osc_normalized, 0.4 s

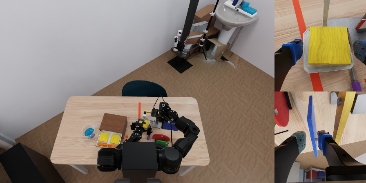R 321 -179 206, 3 -22 -97, 98 -20 7, 21. L 347 -33 78, 79 -26 -56, -31 -95 1, 82. Camera -180 -2 1279, 57 1 -82, 1 -100 -1

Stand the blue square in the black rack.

[0.000, 0.000, 0.000, 0.000, 0.000, 0.000, 0.54, -0.044, 0.020, 0.033, 0.000, 0.001, 0.002, -0.71]
